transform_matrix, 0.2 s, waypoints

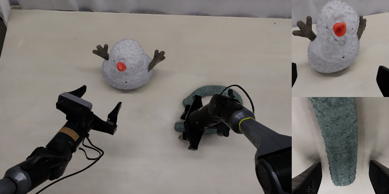R 322 -106 17, -2 33 -94, -100 7 4, 58. L 340 139 179, 84 -32 -43, -36 -93 1, 100. Camera 85 -4 925, 34 3 -94, 8 -100 0
right matrix: -0.075 -0.997 -0.017 0.322 -0.942 0.065 0.330 -0.106 -0.328 0.041 -0.944 0.017; gripper: 0.058
left matrix: 0.403 -0.357 0.843 0.340 -0.148 -0.934 -0.324 0.139 0.903 0.005 -0.429 0.179; gripper: 0.100

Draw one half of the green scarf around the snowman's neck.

right matrix: -0.061 -0.998 -0.003 0.324 -0.943 0.056 0.329 -0.104 -0.328 0.023 -0.944 0.014; gripper: 0.016
left matrix: 0.402 -0.357 0.843 0.340 -0.148 -0.934 -0.324 0.140 0.904 0.005 -0.428 0.179
